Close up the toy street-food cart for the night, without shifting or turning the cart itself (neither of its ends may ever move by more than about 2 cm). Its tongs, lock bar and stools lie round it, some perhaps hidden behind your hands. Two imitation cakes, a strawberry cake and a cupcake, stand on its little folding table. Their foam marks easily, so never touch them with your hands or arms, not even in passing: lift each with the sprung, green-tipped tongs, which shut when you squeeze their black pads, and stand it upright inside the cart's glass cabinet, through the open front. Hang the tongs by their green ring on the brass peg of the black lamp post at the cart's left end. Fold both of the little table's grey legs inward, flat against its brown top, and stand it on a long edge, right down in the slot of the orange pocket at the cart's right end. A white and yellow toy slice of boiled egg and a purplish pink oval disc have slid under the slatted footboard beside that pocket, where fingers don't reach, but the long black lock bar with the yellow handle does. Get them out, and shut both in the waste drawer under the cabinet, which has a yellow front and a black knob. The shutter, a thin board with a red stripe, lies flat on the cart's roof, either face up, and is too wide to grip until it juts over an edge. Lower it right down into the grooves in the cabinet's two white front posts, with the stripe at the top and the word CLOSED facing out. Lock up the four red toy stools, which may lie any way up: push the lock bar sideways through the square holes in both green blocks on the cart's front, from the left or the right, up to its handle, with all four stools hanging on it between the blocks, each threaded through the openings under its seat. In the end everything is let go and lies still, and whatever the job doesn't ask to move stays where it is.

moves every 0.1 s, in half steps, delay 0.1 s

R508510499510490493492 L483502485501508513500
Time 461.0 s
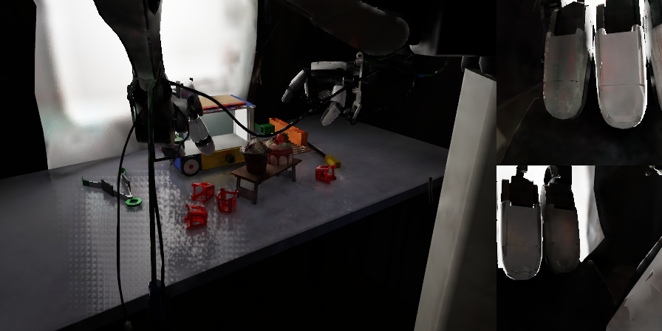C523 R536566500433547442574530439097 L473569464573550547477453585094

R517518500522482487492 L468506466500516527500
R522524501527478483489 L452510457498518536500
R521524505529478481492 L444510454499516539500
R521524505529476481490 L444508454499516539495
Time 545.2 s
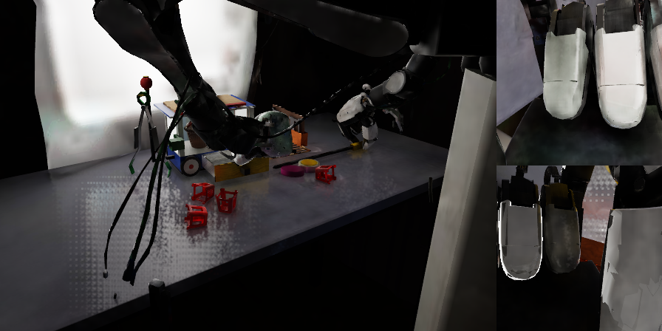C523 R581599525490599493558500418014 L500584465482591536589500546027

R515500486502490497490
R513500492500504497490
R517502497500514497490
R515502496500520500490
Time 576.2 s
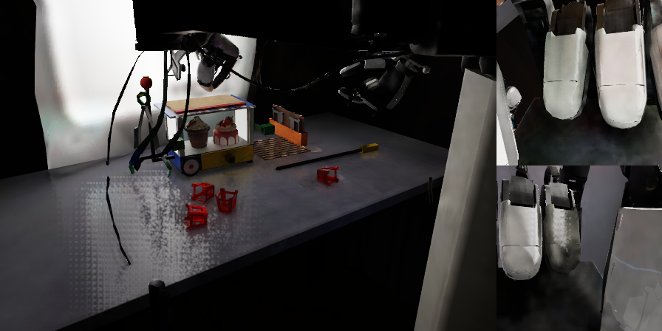C523 R559549501421501561500400501026 L476553502526597500556485582001

L474512555483474493500
L481512546485480494500
L493508530491488496500
L494508525492490497500
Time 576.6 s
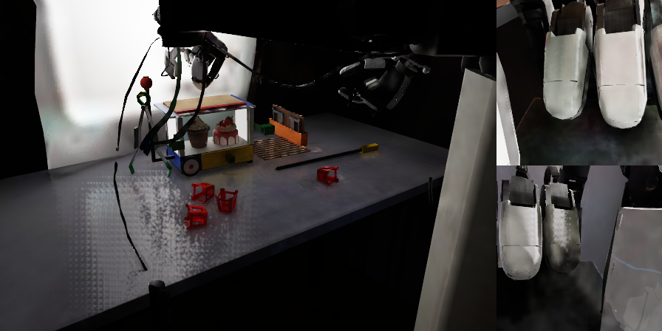C523 R559549501421501561500400501026 L471555510531595494541492591000

L490508520492490497500
L487510521492488497500
L488508516492488497500
L491508516494490498500
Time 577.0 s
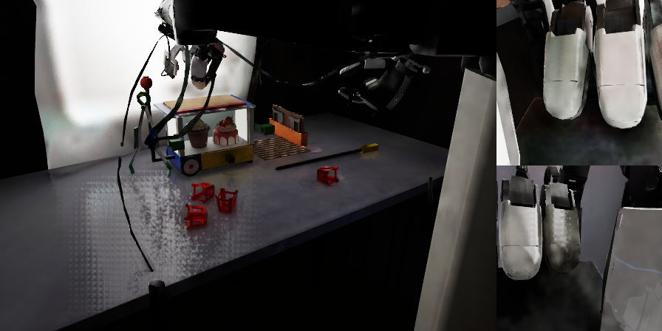C523 R559549501421501561500400501026 L469555514534594491536496593000

L491508516494492498500
L489508515494492498500
L492508511494492498500
L497506508496494499500
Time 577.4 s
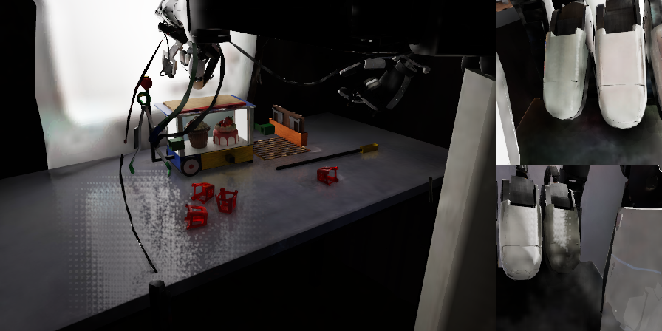C523 R559549501421501561500400501026 L467556516536593489532499595000

L499506504
L499506502
L494506498
L492506497
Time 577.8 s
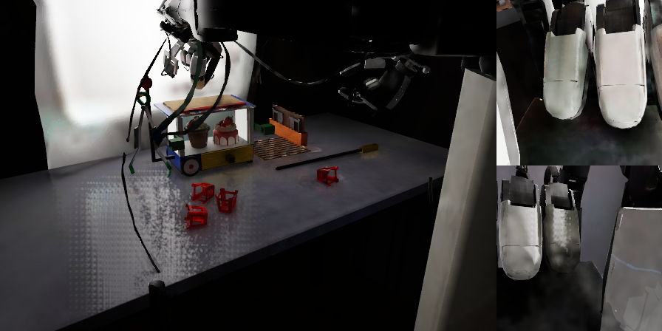C523 R559549501421501561500400501026 L468556517536593488532500595000

L492506497
L494506498
L494504498
L497504498
hold
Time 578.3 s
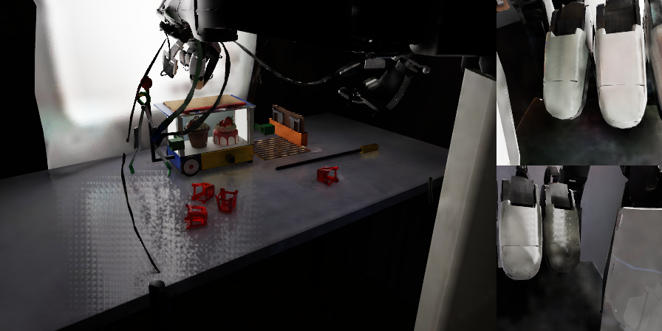C523 R559549501421501561500400501026 L468556517536593489531500595000

hold
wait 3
L500514500
L498528499
L501532498
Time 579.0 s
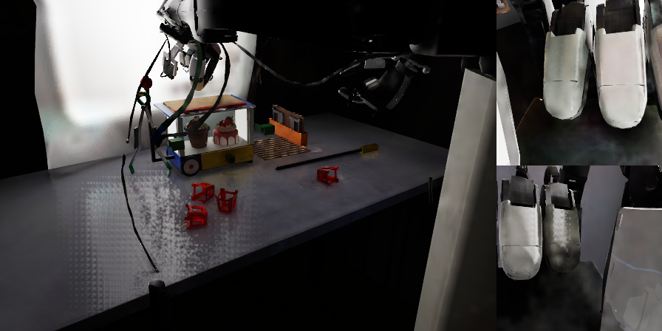C523 R559549501421501561500400501026 L468558517536593489531499595000

L498530499
L502524501
L503522502
L511516488
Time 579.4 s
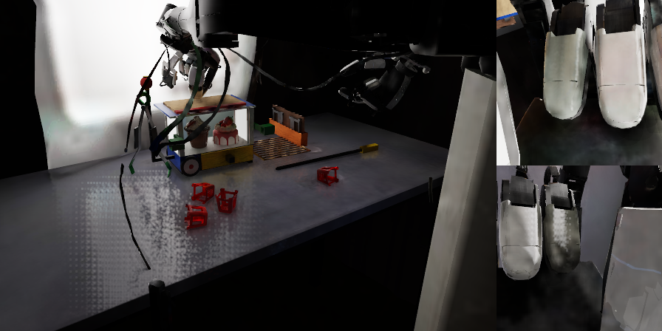C523 R559549501421501561500400501026 L467562517536593489530499595000

L519512474
L521512461
L519512454
L515512452
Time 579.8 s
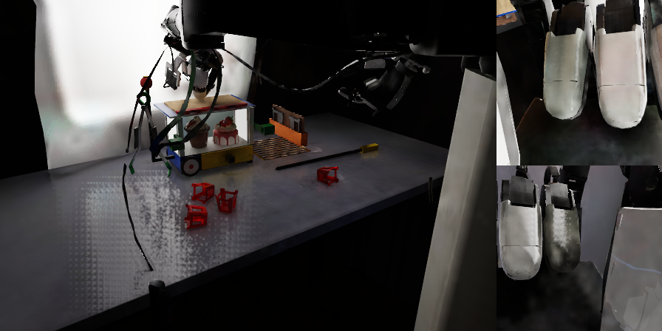C523 R559549501421501561500400501026 L470562514536593491528498596000

L515512452
L514512451
L515512452
L514512453
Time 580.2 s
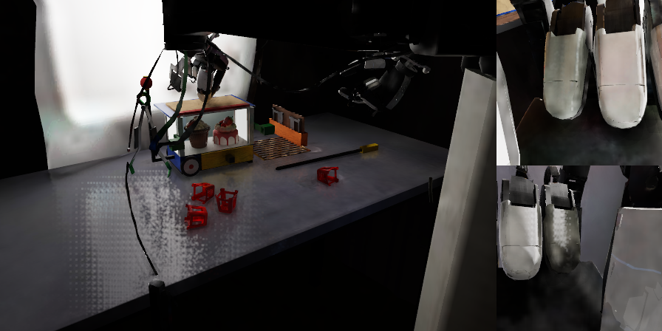C523 R559549501421501561500400501026 L473562508536593491529498596000

L512512459
L512512464
L506512475
L507512478
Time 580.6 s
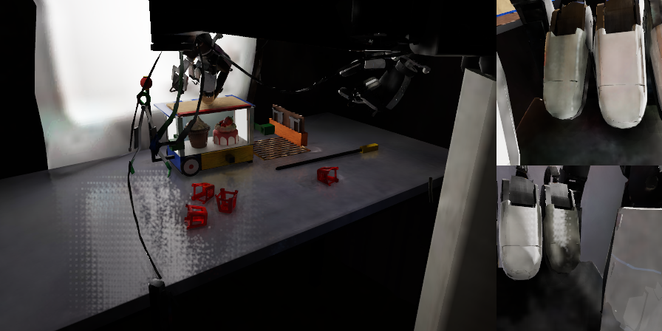C523 R559549501421501561500400501026 L475562503536593491529498596000

L507512478
L509512474
L509512474
L511512475
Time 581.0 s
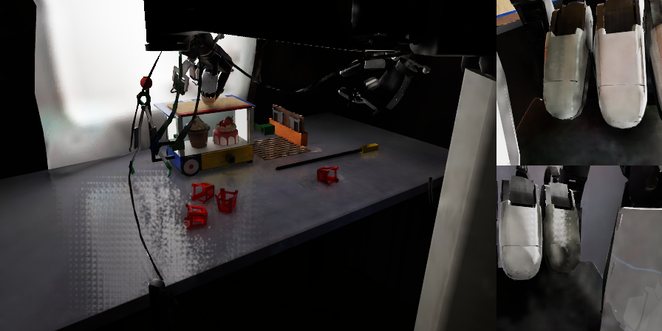C523 R559549501421501561500400501026 L476562501536593491529498596000

L507512480
L505514486
L503514490
L503512490
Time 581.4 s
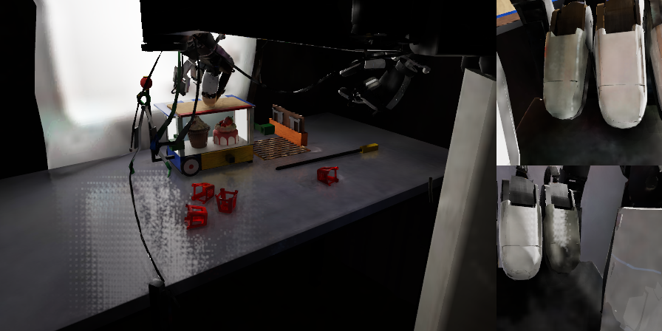C523 R559549501421501561500400501026 L477562499536593492529497596000

L503512490
L504514491
L504512491
L504510491
L506510485
L509510477
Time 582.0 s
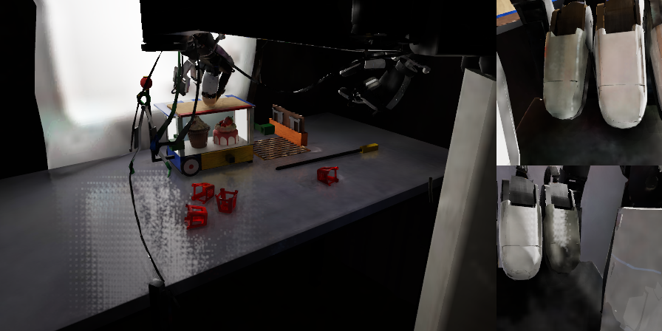C523 R559549501421501561500400501026 L477562499536593492529497596000

L512510474
L510510480
L510510480
L510510480
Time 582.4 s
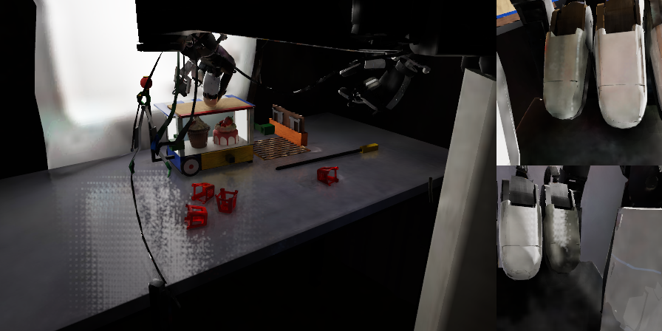C523 R559549501421501561500400501026 L478562497536593492529497596000

L512512477
L511510478
L510510483
L508510486
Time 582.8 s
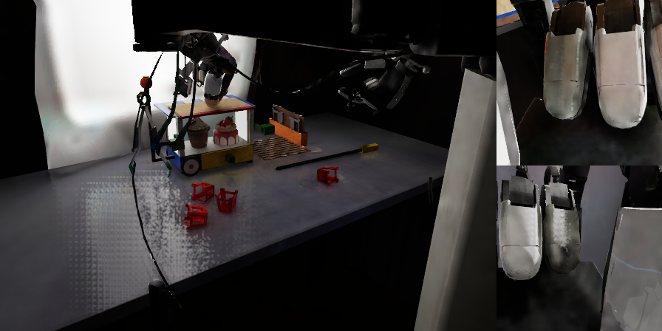C523 R559549501421501561500400501026 L478562495536593492529497596000

L507510488
L507510490
L507510490
L507510490
L506510492
L506510492
R472506492498504499500 L505502494
R443512483497506498500 L504492495
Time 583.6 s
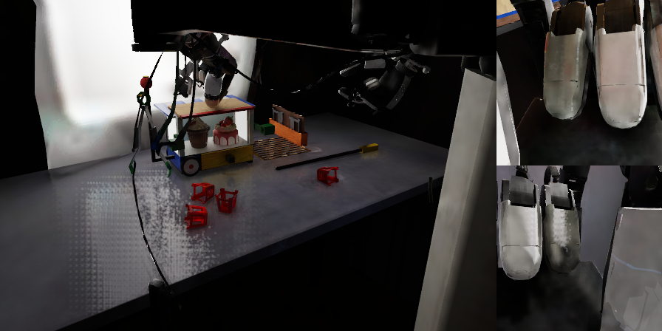C523 R559550502422502563499400502026 L479562494536593492529497596000

R426510468 L502488497
R421514462498494499500 L504470501
R422518468495500496500 L504452505504502498500
R426516466 L503444512508502499500
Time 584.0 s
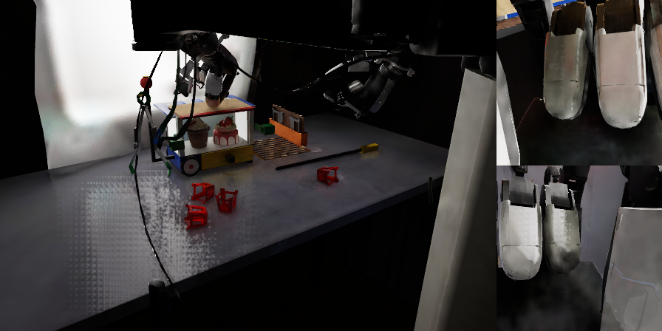C523 R548551500426503567499400503026 L480562492536592485531503595000

R423514463497496498500 L507440520520504497514
R422516468495500496500 L512442524529508494506
R427514471498500496500 L513450519529506491505
R425514470497500498500 L506452519529500494506
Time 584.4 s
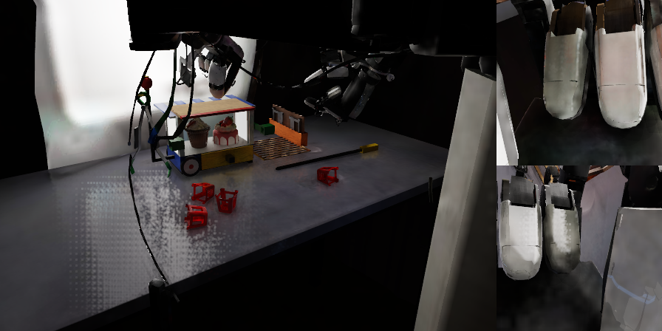C523 R535554496427507568497400506026 L483555493538592491538494592002

R421516472497500498500 L501448518531498498506
R426514473497498498500 L501450516530496497505
R422514470497500498500 L496452512527490500509
R422514470497502498500 L492450511528486503509
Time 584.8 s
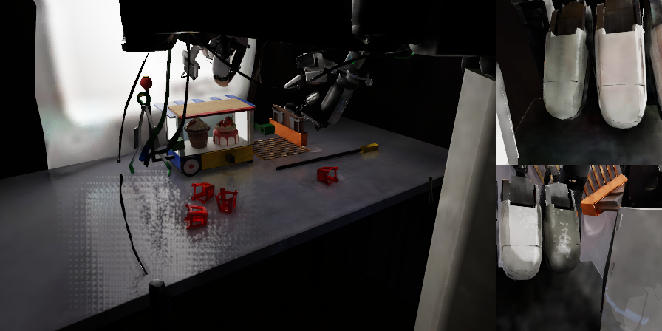C523 R523557492430510570495401509026 L486548495540592505540477589002

R425512470497500498500 L490452510526486505508
R424512469497500498500 L489450505524482505512
R421514472497502498500 L487448501521476508511
R427514474497502498500 L488448499518478509509
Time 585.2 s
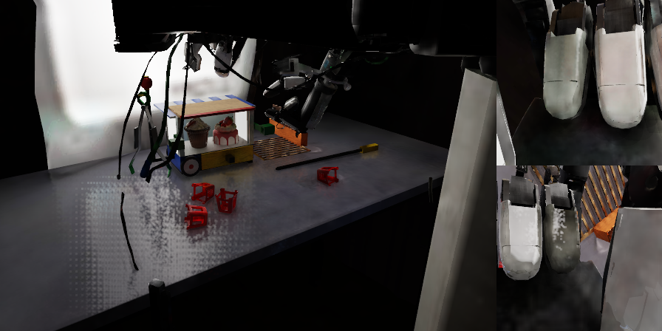C523 R511560489432513573494401511026 L486542496535591521535466588008

R425512470497502498500 L492436494518478509512
R424514472497504498500 L492426491520474510511
R428512472 L493428490518476509509
R454506478 L497428478514476505512
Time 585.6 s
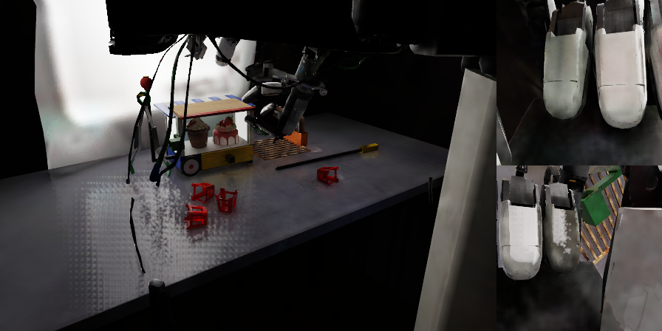C523 R498563485435515575493401514026 L485533494525591534527460588016

R479502487 L495428469508476506511
R496498499 L495432469506478505509
L495448479507484500506
L495462476503488502509
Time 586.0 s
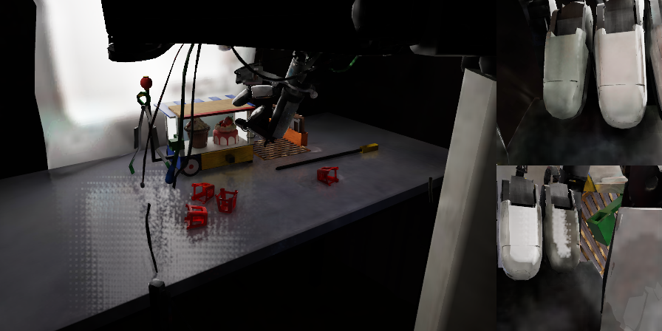C523 R494563482434515574492401514026 L486524489517590540519457589022

L495472474498490503509
L496474475499490502508
L495474479499490502506
L494478481499492502505
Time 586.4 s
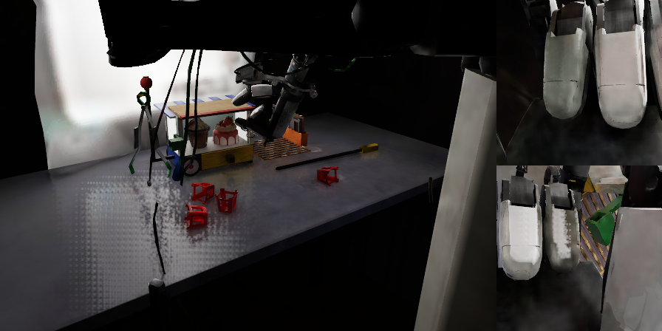C523 R494563483434515574493401514026 L487521485513591539517459590026

L495478484499492502505
L493480485499492502500
L495480484499494502500
L495482486499494502500
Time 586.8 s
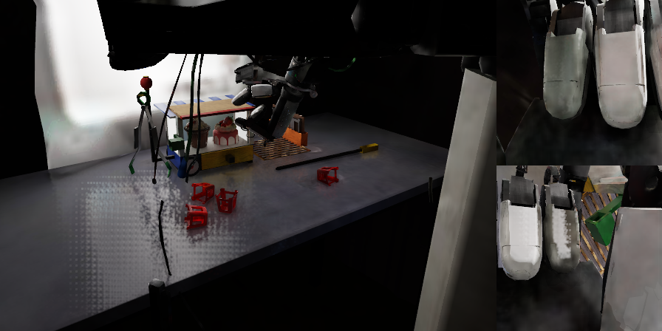C523 R494563483434515574493401514026 L488519482512592537515462591027

L493484490502494501500
L489488495502494501500
L490490497
L490490497
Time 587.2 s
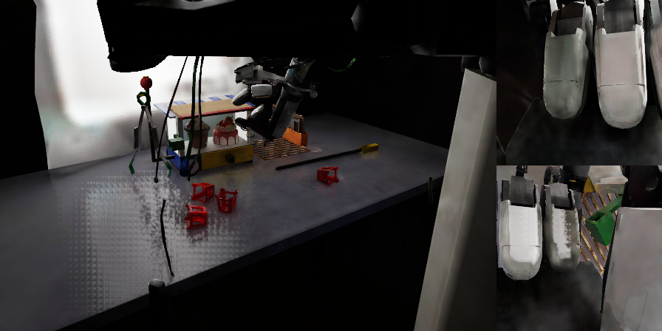C523 R494563483434515574493401514026 L488518481511592537515462591027

L490490497
L494492498
L496496499
hold
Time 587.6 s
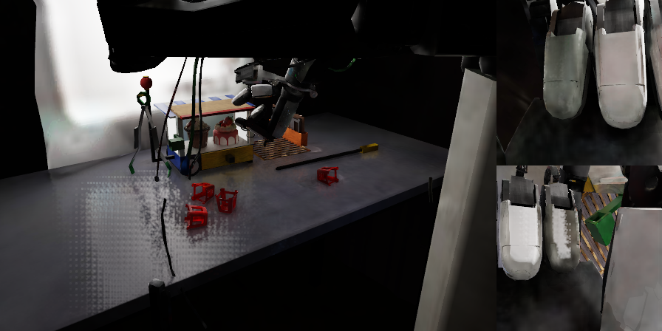C523 R494563483434515574493401514026 L487517481510592537514462591027

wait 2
R491500506498502499500
R483502513
R486500509
R487502508
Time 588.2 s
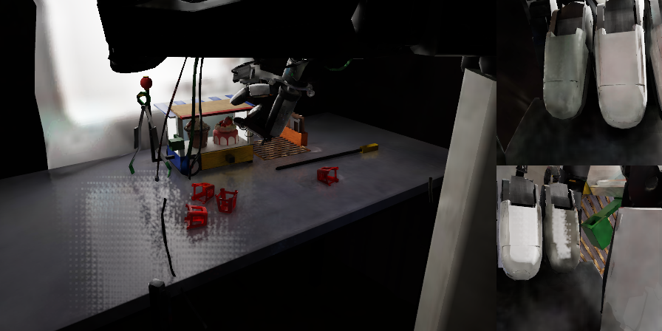C523 R492563485436516575492401514026 L487517481510592537513462591027

R487502508
R487502511
R487502511
R487502511
